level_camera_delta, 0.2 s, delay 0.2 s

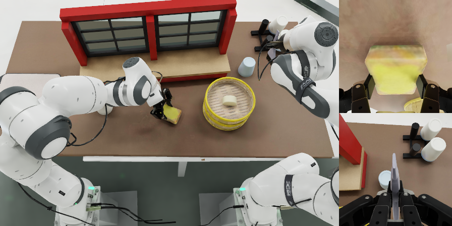R 425 859 706, -4 81 58, 100 1 6, 11. L -16 1108 519, 38 91 -18, 42 0 91, 63. Camera 1135, -1 91 42, 100 1 0

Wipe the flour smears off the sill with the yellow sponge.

R500500500500500500490 L501503500500500500460
